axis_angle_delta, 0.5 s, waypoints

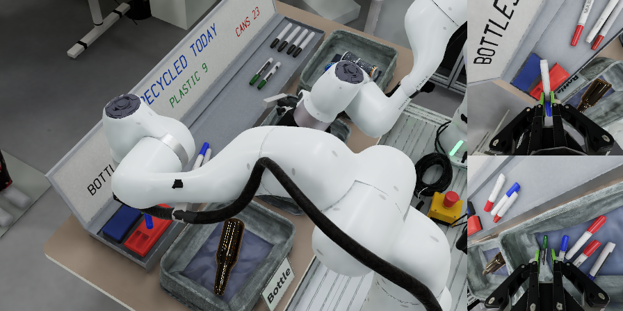R 418 86 71, 35 26 -90, -25 -90 -36, 28. L 596 403 140, 0 1 -100, -71 -70 -1, 14. Camera 98 865 1199, 30 -52 -80, -86 -51 1

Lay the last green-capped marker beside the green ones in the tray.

right position: 0.7 0.3 -1.5; rotation: -0.86 -0.27 -0.44 0.2; gripper: 3.3
left rotation: -0.83 -0.30 0.47 0.1; gripper: 0.0
